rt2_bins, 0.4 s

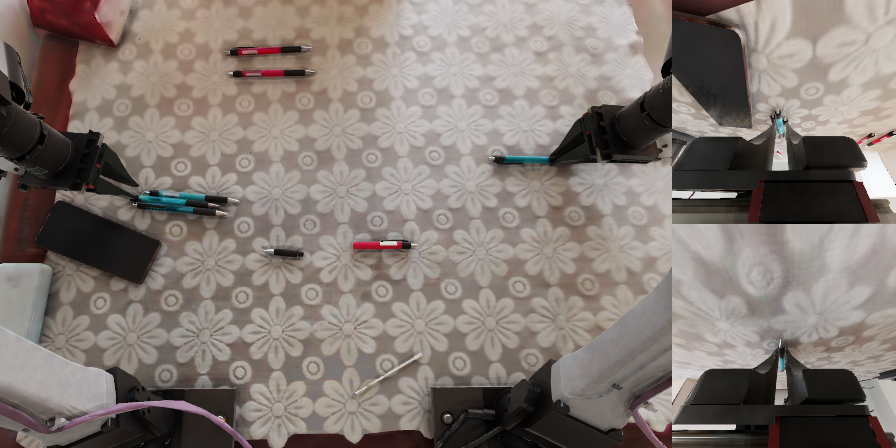R 359 -347 12, -2 13 -99, -100 0 2, 10. L 306 297 33, -3 -14 -99, 99 -16 -1, 15. Camera 85 -1 609, 28 -1 -96, -1 -100 0

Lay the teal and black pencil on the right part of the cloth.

0 129 128 129 129 126 128 156 127 130 128 138 127 130 211
